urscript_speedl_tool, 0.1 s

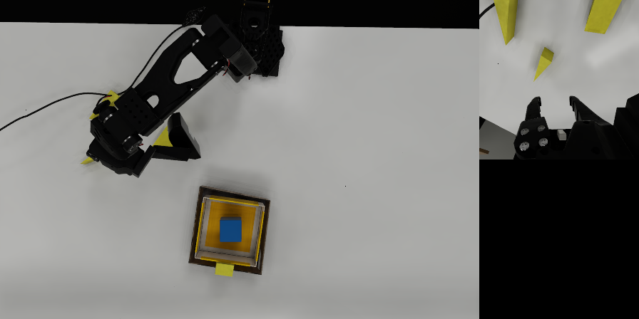R -194 648 4, -32 90 -28, 84 13 -53, 35. Camera 738, 1 100 2, 100 -1 0

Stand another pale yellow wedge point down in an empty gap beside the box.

speedl(in_tool([0.072, -0.068, 0.095, 0.10, 0.16, 1.40]), a=5)
rq_move(176)
